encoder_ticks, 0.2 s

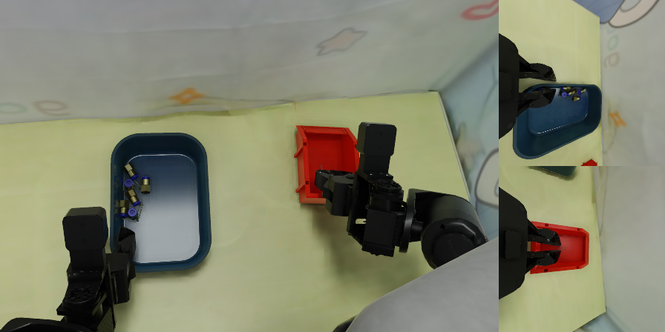R joints 9 -22 15 -123 -68 54 -62, 372 -183 43, 52 -7 -85, -13 -99 0, 10. L joints 35 11 2 -142 24 64 14, 301 213 49, 61 -7 -79, -6 -100 4, 19. Camera 153 127 853, 29 -19 -94, -13 -98 15
2148,1795,2215,649,1274,2665,1344,10,2446,2175,2069,432,2323,2775,2212,19

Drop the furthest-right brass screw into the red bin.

2150,1794,2212,646,1273,2665,1345,17,2446,2196,2066,434,2363,2758,2245,26
